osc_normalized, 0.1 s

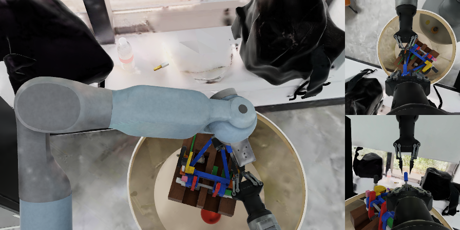R 466 -34 252, 76 63 -16, 65 -74 18, 8. L 484 -8 296, 19 -6 -98, -66 73 -17, 31. Camera 129 17 1232, 37 15 -92, 39 -92 0

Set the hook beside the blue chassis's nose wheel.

[0.000, 0.000, 0.000, 0.000, 0.000, 0.000, 1.00, 0.011, -0.002, -0.016, 0.002, -0.004, -0.001, 0.39]
